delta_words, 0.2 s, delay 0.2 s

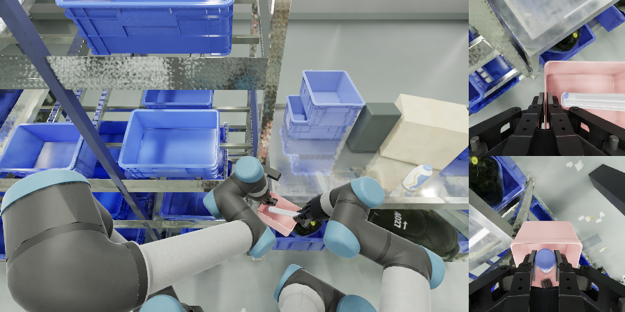R 226 737 378, -34 91 24, -60 -1 -80, 21. L 113 776 457, 26 95 20, 80 -9 -59, 3. Camera 946, 0 75 66, 100 0 0

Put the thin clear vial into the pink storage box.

R left 6 down 7 away 3 tipaway 0 close 21 L close 3
